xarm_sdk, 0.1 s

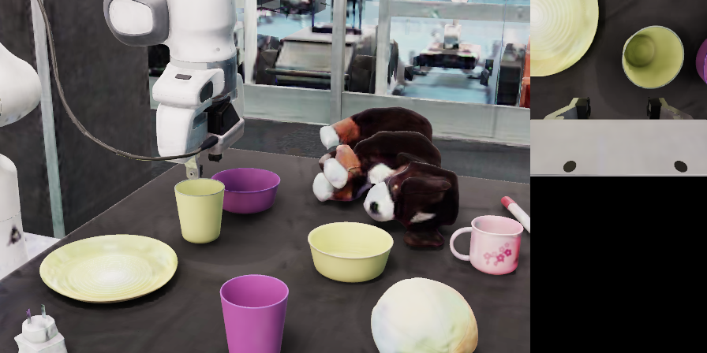R 402 3 145, -5 7 -100, 0 100 7, 54. Camera 844 -886 482, -35 87 -34, 93 37 0
arm.set_servo_cartesian([402.1, 3.3, 145.2, 176.0, -2.9, -180.0])
arm.set_gripper_position(576)

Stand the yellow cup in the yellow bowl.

arm.set_servo_cartesian([378.8, 6.4, 135.3, 174.1, -0.4, -179.4])
arm.set_gripper_position(561)
